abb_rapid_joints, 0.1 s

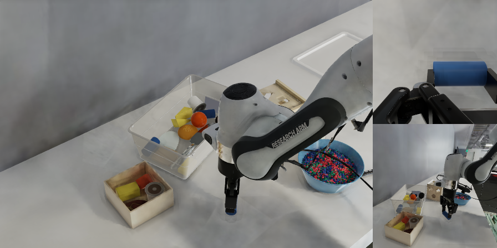R joints 18 -6 4 -149 1 143 -24, 401 159 47, -1 1 -100, -71 70 1, 57. Camera -175 748 993, 60 -47 -65, -61 -79 0
MoveAbsJ [17.9,-6.5,3.6,-149.2,0.7,142.7,-23.6], vmax, fine, tool0;
g_MoveTo 57.4;

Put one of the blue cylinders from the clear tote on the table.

MoveAbsJ [18.0,-3.4,4.1,-147.6,-0.5,144.6,-22.3], vmax, fine, tool0;
g_MoveTo 16.8;
